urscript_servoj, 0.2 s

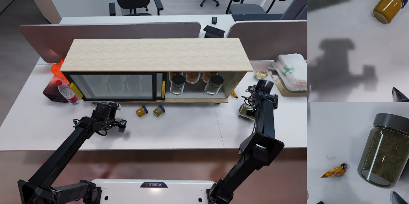R joints -27 115 104 -41 10 73, 470 -563 153, 44 -41 -80, -86 9 -51, 88. L joints -17 79 67 -47 -1 -1, 332 204 155, 45 -14 -88, -28 -96 1, 88. Camera 6 -15 891, 52 2 -85, 2 -100 -1
servoj([-0.4645, 2.0105, 1.8114, -0.7163, 0.1740, 1.2701]) # right
rq_move(1) # right
servoj([-0.3044, 1.3749, 1.1616, -0.8198, -0.0252, -0.0116]) # left
rq_move(2) # left

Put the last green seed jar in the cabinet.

servoj([-0.5056, 2.1166, 1.9487, -0.9317, 0.1315, 1.3491]) # right
rq_move(0) # right
rq_move(0) # left
